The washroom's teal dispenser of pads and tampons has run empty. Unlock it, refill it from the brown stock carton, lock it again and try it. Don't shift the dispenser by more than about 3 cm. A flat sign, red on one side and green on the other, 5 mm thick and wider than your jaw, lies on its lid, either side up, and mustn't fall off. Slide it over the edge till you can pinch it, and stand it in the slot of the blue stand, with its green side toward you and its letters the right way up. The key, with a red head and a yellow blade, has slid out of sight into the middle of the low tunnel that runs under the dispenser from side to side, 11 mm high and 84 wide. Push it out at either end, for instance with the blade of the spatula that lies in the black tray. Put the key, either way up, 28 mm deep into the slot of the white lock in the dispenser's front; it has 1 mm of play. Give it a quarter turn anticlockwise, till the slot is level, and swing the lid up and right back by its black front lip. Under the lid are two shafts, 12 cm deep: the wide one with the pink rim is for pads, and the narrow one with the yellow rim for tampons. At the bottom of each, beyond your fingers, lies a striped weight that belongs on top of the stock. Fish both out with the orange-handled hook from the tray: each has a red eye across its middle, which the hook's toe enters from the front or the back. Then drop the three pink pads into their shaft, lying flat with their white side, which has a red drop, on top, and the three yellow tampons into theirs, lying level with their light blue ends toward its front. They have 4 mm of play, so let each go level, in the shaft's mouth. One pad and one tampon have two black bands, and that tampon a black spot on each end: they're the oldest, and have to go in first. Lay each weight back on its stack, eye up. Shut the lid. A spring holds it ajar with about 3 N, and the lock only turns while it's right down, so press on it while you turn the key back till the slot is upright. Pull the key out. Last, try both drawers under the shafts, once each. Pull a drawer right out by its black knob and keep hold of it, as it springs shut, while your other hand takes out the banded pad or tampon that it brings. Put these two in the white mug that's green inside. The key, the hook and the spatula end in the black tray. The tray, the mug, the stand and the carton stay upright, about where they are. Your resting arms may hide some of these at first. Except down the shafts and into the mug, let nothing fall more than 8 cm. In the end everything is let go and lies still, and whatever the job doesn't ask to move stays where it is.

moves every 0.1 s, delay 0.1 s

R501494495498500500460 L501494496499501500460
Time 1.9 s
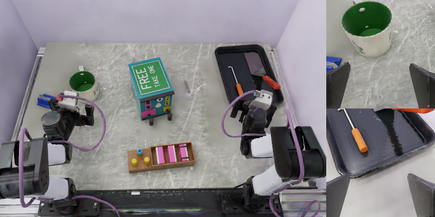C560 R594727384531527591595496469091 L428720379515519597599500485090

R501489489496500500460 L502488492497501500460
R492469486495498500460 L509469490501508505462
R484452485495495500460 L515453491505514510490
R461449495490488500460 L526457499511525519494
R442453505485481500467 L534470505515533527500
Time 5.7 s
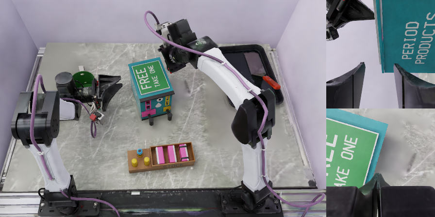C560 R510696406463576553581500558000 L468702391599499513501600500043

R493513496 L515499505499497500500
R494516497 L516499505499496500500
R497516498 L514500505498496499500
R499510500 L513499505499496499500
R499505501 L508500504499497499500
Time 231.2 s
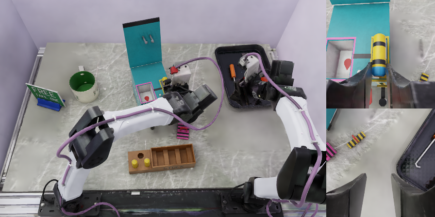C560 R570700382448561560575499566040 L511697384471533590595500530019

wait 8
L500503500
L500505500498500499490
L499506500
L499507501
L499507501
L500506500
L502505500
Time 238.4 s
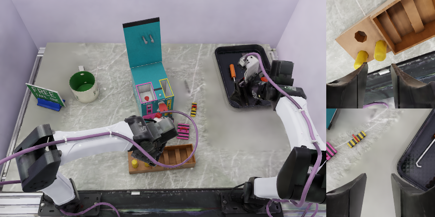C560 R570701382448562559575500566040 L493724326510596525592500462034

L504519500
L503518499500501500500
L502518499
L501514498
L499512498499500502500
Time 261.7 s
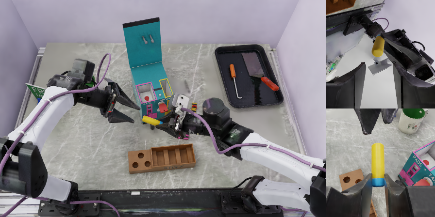C560 R501690345407523528527491596019 L484683349585552503541430559038

R524490557484544492490 L485541478519524539500
R525494567483551491490 L489543479524526540500
R526506570481555490490 L489542484528526540500
R528520569482557490490 L488539490532525538500
R529525566485557490490 L488534494536525536500
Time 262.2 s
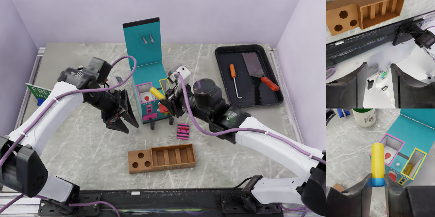C560 R505683367432535564569500573019 L482693341558582499580444522035

R523527556490548493490 L489530497539525534500
R515527545493539495490 L490531500541524533500
R510528525496525497490 L491532499540522531500
R505527513498514499490 L494530499539521528500
R505521503499508500490 L495525498530517520500
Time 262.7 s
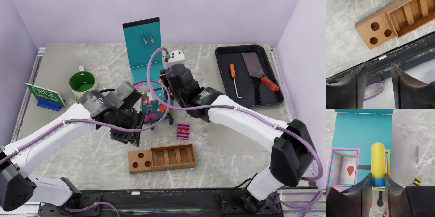C560 R509692385471549582594499534019 L482703333529593521593478470035

R504518500499505500490 L497519497522513514500
R504517499499504499490 L497512503514506508500
R503514499499503499490 L497508507509501505500
R502513500 L498505509506499503500
R502513500 L497505507505499502500
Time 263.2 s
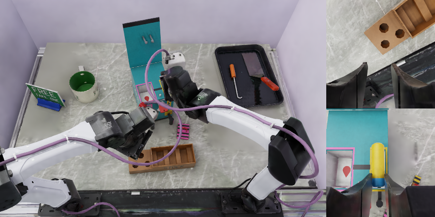C560 R510695385474549583595499530019 L482708330521591535588498453035

R502512500 L497506506504499502500
R502512500 L498506505503499502500
R502511500 L498505504503499502500
R501507500 L499503503
R500502500 L500502501
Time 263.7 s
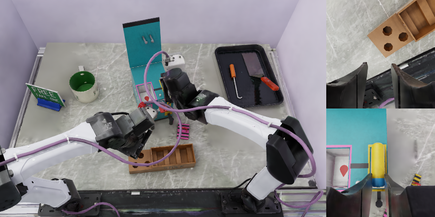C560 R511698385476550583596498529019 L481708331520590538588501453035

hold
hold
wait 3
R499500500501499501490
hold
R499502499
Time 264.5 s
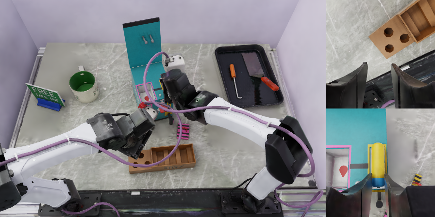C560 R511698385476550583596499528019 L481709331519590539588502453035

R499503498
R499502498
hold
hold
R499498500
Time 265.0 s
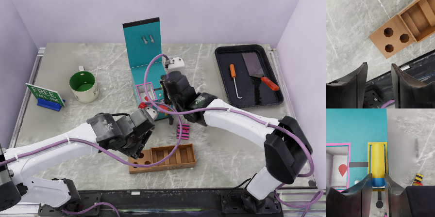C560 R510700385476549584596499528019 L481709331519590539588502453035

R499500500
R500502500
R500504499
R500504499
R500502499
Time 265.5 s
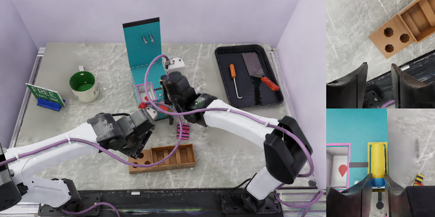C560 R510700385476549584596499528019 L481709331519590539588502453035

hold
hold
hold
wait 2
R500501499500500500514
R500501499500500500511
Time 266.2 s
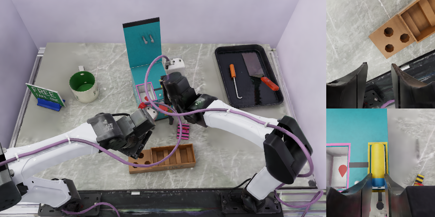C560 R510700385475548584596500528019 L481709331519590539588502453035

R500501499499500500510
hold
R503498497
R504495495
R510484488496496497510 L510499506504495499516
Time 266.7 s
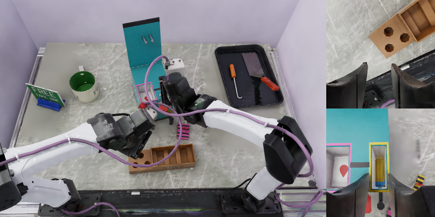C560 R510700385475548584596500529030 L481709331519590539588502453035

R516474482494493495510 L520497512508491498516
R534468481490485493508 L544499521513485497512
R548464485487478492500 L564498531518481494500
R566472492487474492500 L577504543521479491500
R574484494487471493500 L578509550521478490500
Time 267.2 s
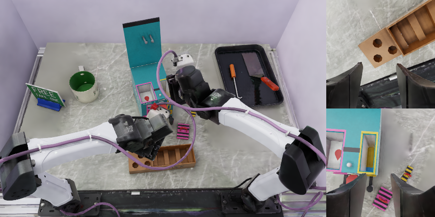C560 R521693381470556577592497538039 L494711334514588546592506461050

R573501491490469496500 L571513560521478489500
R570511491493467500500 L567514567521479488500
R567520492498470503500 L558516566519482489500
R564528492501472506500 L550517565518484490500
R550528492502480505500 L533511553514487492500
